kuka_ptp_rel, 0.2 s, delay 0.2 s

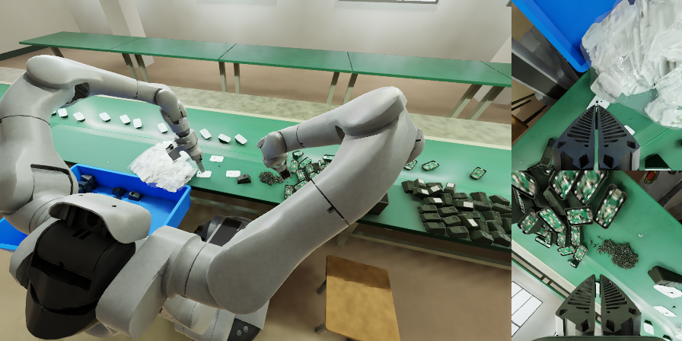R joints 54 -38 -152 -125 -64 18 35, 606 -167 113, 67 5 -74, -52 74 -43, 9. L joints -43 37 141 -99 59 -54 -3, 509 189 40, 12 -9 -99, 64 77 1, 1. Camera -82 -273 751, 67 21 -71, 30 -95 1

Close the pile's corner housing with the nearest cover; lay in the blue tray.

R: PTP_REL {A1 -2.19, A2 -0.75, A3 1.65, A4 5.94, A5 5.50, A6 1.89, A7 -0.87}
R: GRIP(8.6)
L: GRIP(0.0)
